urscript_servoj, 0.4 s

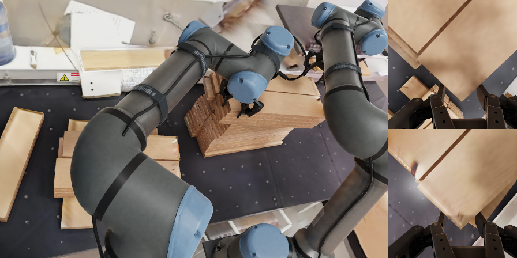R joints -117 -114 -65 -98 93 -156, 512 -694 288, -8 10 -99, 79 61 0, 50. L joints -137 -117 -64 -81 90 5, 395 -314 288, 8 -11 -99, -79 -61 0, 52. Camera -100 216 1007, 47 -41 -78, -27 -91 32
servoj([-2.0407, -1.9886, -1.1404, -1.7022, 1.6245, -2.7184]) # right
rq_move(111) # right
servoj([-2.3871, -2.0428, -1.1257, -1.4077, 1.5630, 0.0836]) # left
rq_move(103) # left

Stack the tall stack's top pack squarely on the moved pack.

servoj([-2.0563, -1.8751, -1.2982, -1.6518, 1.6390, -2.6107]) # right
servoj([-2.3484, -1.9882, -1.1986, -1.3887, 1.5359, 0.2375]) # left
